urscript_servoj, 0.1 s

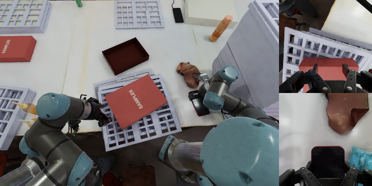R joints 54 -89 135 -136 -90 -225, 383 -396 46, 0 0 -100, 15 -99 0, 80. L joints 48 -125 144 -127 -98 20, 292 154 167, 14 -30 -94, 88 47 -2, 68. Camera 133 19 804, 37 -6 -93, -7 -100 4
servoj([0.9365, -1.5579, 2.3616, -2.3707, -1.5724, -3.9281]) # right
rq_move(23) # right
servoj([0.8427, -2.1753, 2.5161, -2.2218, -1.7027, 0.3404]) # left
rq_move(56) # left

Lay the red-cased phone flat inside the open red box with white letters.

servoj([0.9392, -1.5590, 2.3581, -2.3681, -1.5724, -3.9261]) # right
rq_move(141) # right
